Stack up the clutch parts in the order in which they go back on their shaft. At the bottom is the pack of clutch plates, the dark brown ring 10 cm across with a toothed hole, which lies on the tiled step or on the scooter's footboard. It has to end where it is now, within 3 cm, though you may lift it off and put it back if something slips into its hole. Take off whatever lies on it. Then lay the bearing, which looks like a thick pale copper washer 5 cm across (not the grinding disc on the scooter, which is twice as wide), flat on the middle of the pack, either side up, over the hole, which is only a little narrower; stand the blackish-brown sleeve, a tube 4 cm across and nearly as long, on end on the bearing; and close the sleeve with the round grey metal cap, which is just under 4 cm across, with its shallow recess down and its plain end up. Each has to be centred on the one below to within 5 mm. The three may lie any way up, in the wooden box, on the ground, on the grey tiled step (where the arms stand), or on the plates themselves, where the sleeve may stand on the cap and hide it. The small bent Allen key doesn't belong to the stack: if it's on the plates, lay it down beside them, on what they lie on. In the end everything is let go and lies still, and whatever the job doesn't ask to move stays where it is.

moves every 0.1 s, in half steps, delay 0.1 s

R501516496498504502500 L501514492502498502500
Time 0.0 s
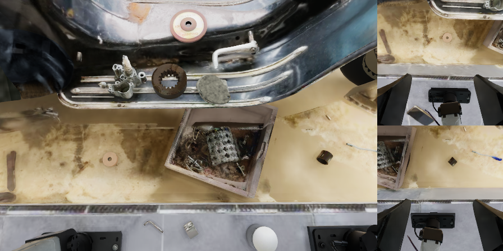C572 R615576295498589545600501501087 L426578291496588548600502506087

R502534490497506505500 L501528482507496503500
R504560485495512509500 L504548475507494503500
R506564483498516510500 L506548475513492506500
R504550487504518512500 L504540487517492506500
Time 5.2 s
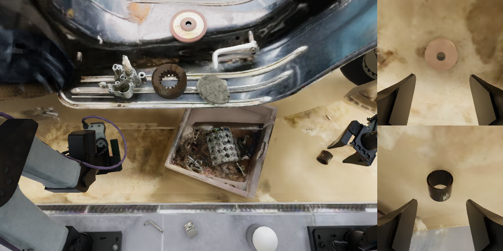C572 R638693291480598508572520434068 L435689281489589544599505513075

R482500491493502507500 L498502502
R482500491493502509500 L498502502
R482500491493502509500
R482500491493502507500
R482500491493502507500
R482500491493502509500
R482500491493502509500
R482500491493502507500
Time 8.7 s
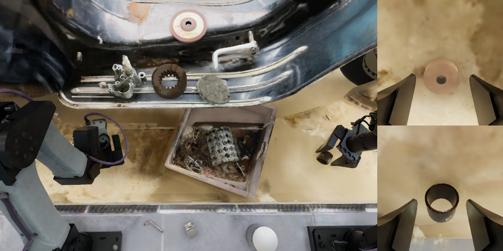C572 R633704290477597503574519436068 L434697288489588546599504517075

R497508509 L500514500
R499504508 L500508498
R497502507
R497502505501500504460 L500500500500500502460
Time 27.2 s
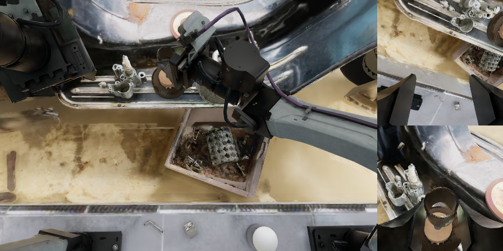C572 R489604328419507559559498581041 L451589303487590541592495540075

R500540498 L503490495504504497500
R500540498 L501490496504504497500
R500540498495502497490 L503490495504504497500
R500540498495502497490 L503490495
R500540498495502497490 L503490495
R500540498495502497490 L503490495
R500540498495502497490 L503490495
R500538498495502497490 L501490496
R501530496 L501492496
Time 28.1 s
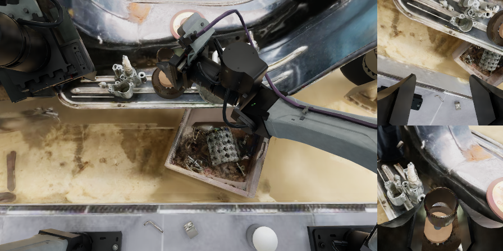C572 R488606328419507559559497581041 L451589303487590541592495539075

R501520496 L500494498
R504510497
R504508497
R504510497
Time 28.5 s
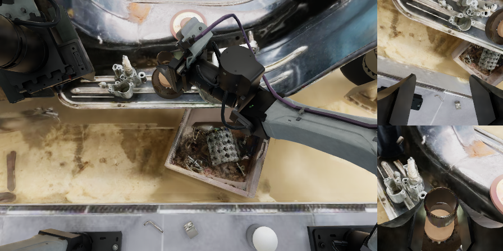C572 R488608328419508558558498581041 L451588302488590542592494538075

R504512497
R504512497
R504512497
R504512497
R504512497
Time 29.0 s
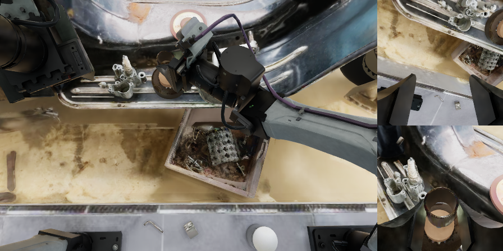C572 R488608328419508558558498581041 L451588302489590543592493538075

R504510499
R502504500
hold
hold
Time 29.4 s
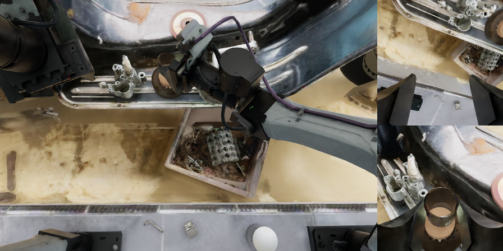C572 R488609327419509558558498581041 L451588302489590543592493538075

R504514499
R506526497
R506526497
R504526497498502498490
R502520500
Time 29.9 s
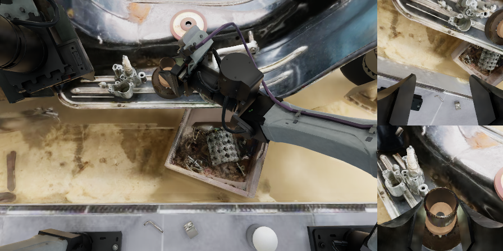C572 R489613326419510558558498581041 L451588302489590543592493538075

R502514500
R502514502
R502516502
R503510504
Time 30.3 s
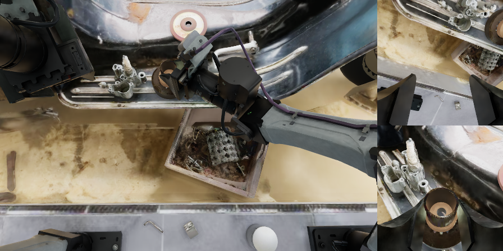C572 R489615326419510558558498581041 L451588302489590543592493538075

R503506504
R499494504
R495486505502500502490
R495486505
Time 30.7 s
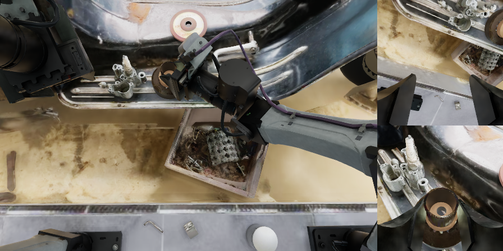C572 R489616326419510558558498581041 L451588302489590543592493538075

R497486507
R497486507
R497486507
R497486507
R497486505
R495486505
R495486505
R497486505
R497486505
R495486505
R497486505
R497486505
R497486505
R497486507
R497488505
R497488505
R497490505
R497490505
R497490505
R497492505
R497492505
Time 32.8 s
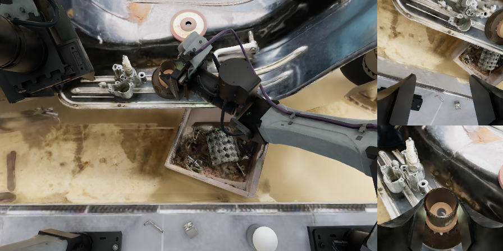C572 R489615326419509558558498581041 L451588302489590543592493538075

R498496502
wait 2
R500506502
R500514502499500496490
R500518502
R501520504
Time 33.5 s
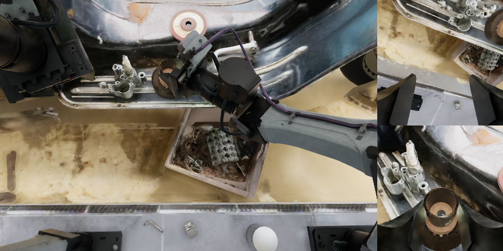C572 R488615326419509558558498581041 L451588302489590543592493538075

R500518502
R500514502
R500508502
R500508502
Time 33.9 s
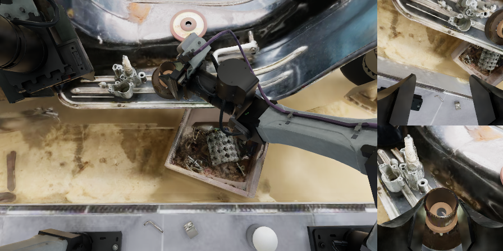C572 R488617326419510558558498581041 L451588302489590543592493538075

R500508502501500496525
R500508502501500496525
R500508502501500496523
R500508502
R500508502
